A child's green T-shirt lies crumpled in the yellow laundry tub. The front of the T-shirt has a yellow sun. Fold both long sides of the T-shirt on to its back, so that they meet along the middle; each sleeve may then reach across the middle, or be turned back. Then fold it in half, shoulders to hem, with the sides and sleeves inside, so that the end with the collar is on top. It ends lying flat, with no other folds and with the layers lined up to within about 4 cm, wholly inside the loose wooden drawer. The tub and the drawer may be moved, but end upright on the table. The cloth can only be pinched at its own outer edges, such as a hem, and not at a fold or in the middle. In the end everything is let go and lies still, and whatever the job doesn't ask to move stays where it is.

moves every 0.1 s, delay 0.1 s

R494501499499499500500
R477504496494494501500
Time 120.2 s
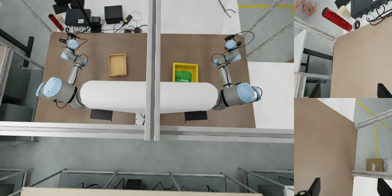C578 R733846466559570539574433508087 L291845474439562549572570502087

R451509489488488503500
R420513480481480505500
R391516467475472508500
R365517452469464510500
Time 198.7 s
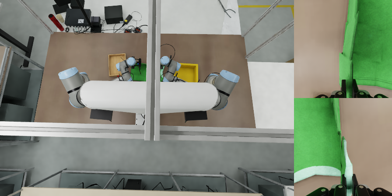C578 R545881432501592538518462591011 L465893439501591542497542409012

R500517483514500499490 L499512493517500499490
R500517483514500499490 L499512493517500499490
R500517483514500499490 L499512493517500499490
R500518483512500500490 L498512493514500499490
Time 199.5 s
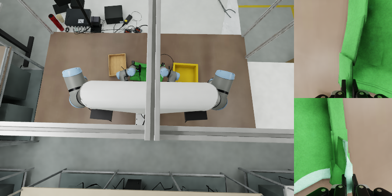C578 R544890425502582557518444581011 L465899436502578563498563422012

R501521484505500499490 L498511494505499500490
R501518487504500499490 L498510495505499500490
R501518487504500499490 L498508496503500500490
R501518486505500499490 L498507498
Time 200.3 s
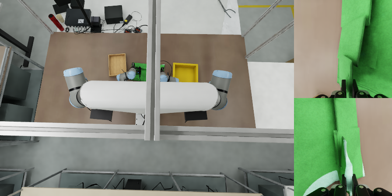C578 R544898418502577564518437575011 L465902434502574567498567426012

R501513489504500499522 L498503499500500500521
R501509493502500499522 L498502499500500500521
R501506496501500500522 L498502499500500500521
R502504498500500500522 L498501500500500500521
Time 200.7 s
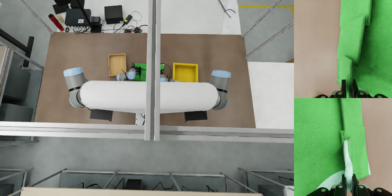C578 R544901416502574567518434573012 L465903434502574567498567426016

R502502498500500500520 L498501500500499500513
R502502499500500500505
R502501499
hold
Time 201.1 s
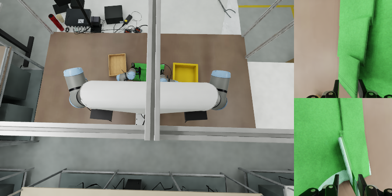C578 R544902415502574567518434573033 L464903434502574567498567426033

hold
hold
hold
hold
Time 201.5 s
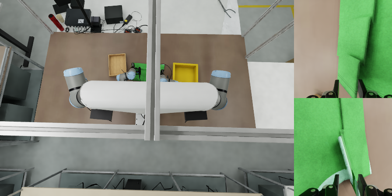C578 R545902415502574567518434573033 L464904434502574567499567426033

hold
R499495496 L501495496
R498491492 L501490492
R498486488 L501486488
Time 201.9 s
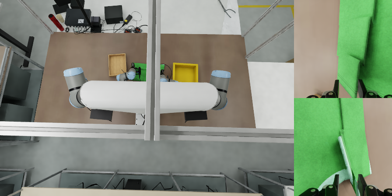C578 R545902415502574567518434573033 L464903433502574567499567426033

R499484486 L499484486
R499482484 L499483484
R499483484 L498483484
R497488483497500500500 L497488482497500500500
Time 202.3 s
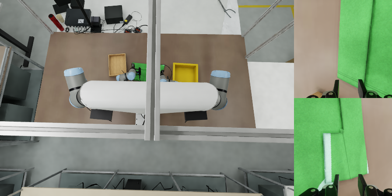C578 R544898412502574567518434573033 L464900430502574567499567426033

R494494481493500500500 L497493481493500501500
R492499480490500500500 L496498479490500501500
R490503478488500500500 L496502478488500501500
R491502483490500501500 L496502483490500501500
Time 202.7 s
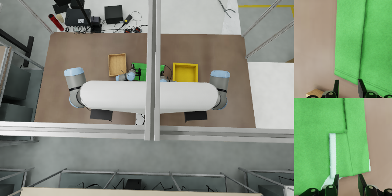C578 R544897407502577564518437576033 L464898426502577563498563423033

R490503483489500501500 L495503483489500500500
R490503483489500501500 L495503483489500500500
R489503482488500501500 L495504481488500500500
R489503480487500501500 L495504479487500501500
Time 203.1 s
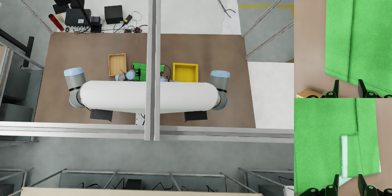C578 R541898402502584555518446582033 L463899420502584555498555416033

R491502485489500501500 L496503483489500501500
R491502484489500501500 L495503483489500501500
R490503484489500501500 L495503483489500501500
R489503482488500501500 L495503481488500500500
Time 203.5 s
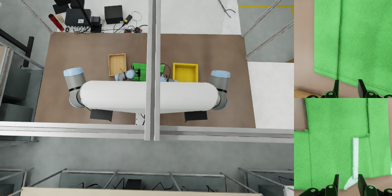C578 R539899398501589546518454587033 L463900416501589547498547412033

R488504480487500501500 L495503480487500500500
R491503484490500500500 L496503484489500500500
R491503484489500500500 L496503483489500500500
R491503484489500500500 L495503482489500501500
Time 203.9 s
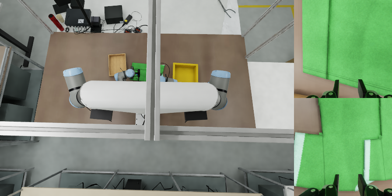C578 R537900393501592538518462591033 L462900412501592538498538408033

R490504482488500500500 L495503481488500501500
R489505481487500501500 L495503480487500501500
R491504485489500501500 L496502484489500501500
R492504485490500501500 L497502484490500500500
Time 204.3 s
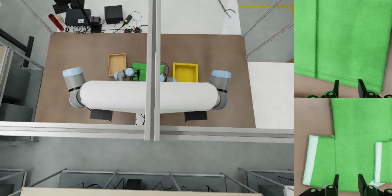C578 R535901389501596529518471594033 L461902407501596529497529404033

R492503486490500500500 L497502485490500500500
R492503486491500500500 L497502485491500500500
R492503486491500500500 L497501486491500500500
R493503487491500500500 L498501487491500500500
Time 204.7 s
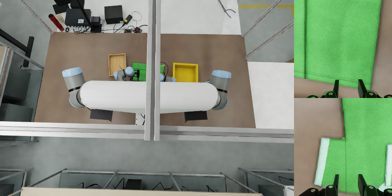C578 R533902385501598521518479596033 L460902403501598521497521402033

R494503488492500500500 L498501488492500500500
R495503491493500500500 L498501490493500500500
R495503492494500500500 L498501491494500500500
R495502493494500500500 L498501492494500500500
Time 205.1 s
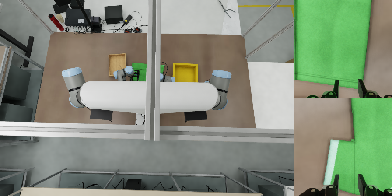C578 R531902382501599514518486597033 L460903400501599514497514401033

R496502493495500500500 L498501492495500501500
R496502493495500500500 L498501493495500501500
R496502494495500500500 L498501493495500501500
R497501495496500500500 L498501494496500500500
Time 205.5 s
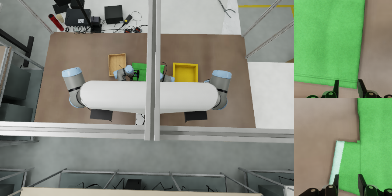C578 R530903380500600510518490598033 L460903397500600510497510401033

R497501496496500500500 L498501495496500500500
R497501496497500500500 L498501496497500500500
R497501497497500500500 L498501496497500500500
R498501497 L498501497
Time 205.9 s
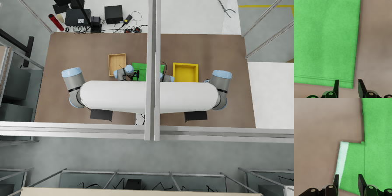C578 R529903378500600507518493598033 L460903396500600507497507400033

R498501497497501500500 L498501497497500500500
R498501497 L498501497
R498501497497501500500 L498501497497500500500
R498501498 L498501497
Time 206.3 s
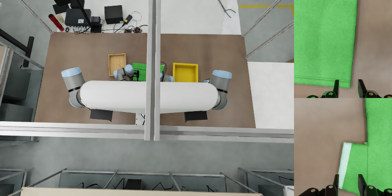C578 R529903377500600504518496598033 L460903395500600504497504400033

R498501498498500500500 L498501497497499500500
R498501498498500500500 L498501497
R498501498 L498500497497499501500
R498501498497500500500 L499500497
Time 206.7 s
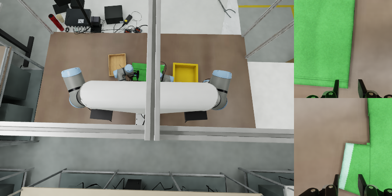C578 R528904376500600502518497598033 L459904394501600502497502400033

R498501498 L499500498
hold
hold
hold
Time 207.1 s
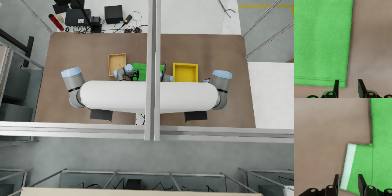C578 R528904376500600500518499598033 L459904393500600501498501400033

hold
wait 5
R501503500500502500500 L500503501500501499500
R501506499500504500500 L500506502500502499500
R501508499500505500500 L500509503
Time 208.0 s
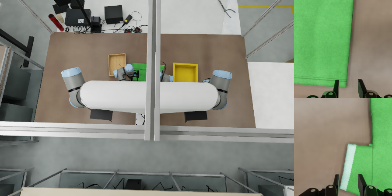C578 R528904376500600500519500598033 L459904393500600500498500400033

R501510499500506500500 L499510503500503500500
R502510498500506500500 L499510503
R502510497500505500500 L499510503
R502509497500504500500 L500508502500502500500
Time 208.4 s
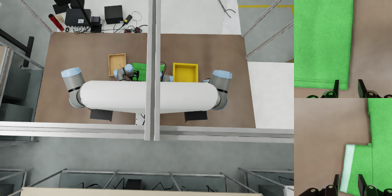C578 R528906376500600500524500597033 L459906394500600500496500400033

R502509497500504500500 L500507502
R501508497500504500500 L500507502
R501508497500504500500 L500506502500502500500
R501507498500504500500 L501506502
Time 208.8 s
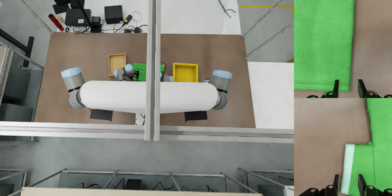C578 R528908376500600500527500596033 L459908395500600500494500400033

R501507498500503500500 L501505501
R501506498 L501505501
R501506498500502500500 L500504501
R501505497500502500500 L500504501500501500500
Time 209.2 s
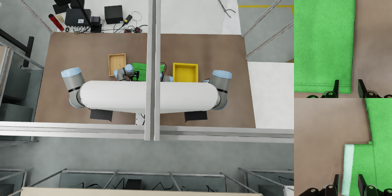C578 R528909376500600500530500596033 L459909395500600500493500400033

R501505497500503500500 L500504501
R501505497 L500504501
R502505498 L501504501500502500500
R502506498500503500500 L501504501
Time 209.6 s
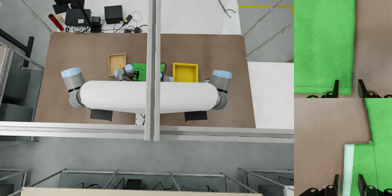C578 R528910376500600500531499595033 L459910395500600500493500400033

R502506498 L501504501
R501506498 L501504501
R501505498500502500500 L500504501
R501504498 L500503501
